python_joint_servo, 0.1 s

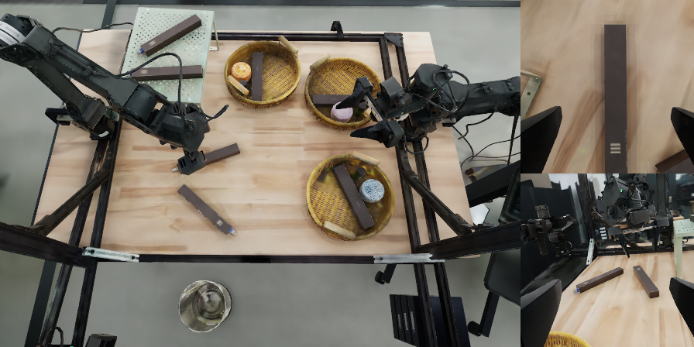R joints 6 7 2 5 -12 9, -62 -222 200, -31 95 1, 94 31 -16, 81. L joints -24 88 58 -45 -16 -43, -87 154 101, 14 -35 -93, -93 -36 -1, 81. Camera -438 -11 854, 34 0 -94, 0 -100 0
right.servo_j([0.109, 0.122, 0.031, 0.088, -0.216, 0.163])
right.gripper.move(0.081)
left.servo_j([-0.422, 1.544, 1.018, -0.784, -0.271, -0.751])
left.gripper.move(0.081)

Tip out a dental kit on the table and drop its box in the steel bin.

left.servo_j([-0.425, 1.553, 1.017, -0.784, -0.272, -0.754])
